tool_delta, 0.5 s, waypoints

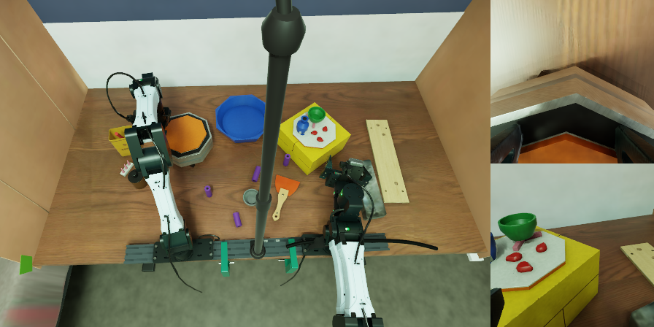R 327 813 438, 18 13 97, 98 8 -19, 99. L -325 883 613, -8 100 0, 5 0 100, 62. Camera 992, 0 88 47, 100 0 0

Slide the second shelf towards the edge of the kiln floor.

R500500500 L456495497500476500499
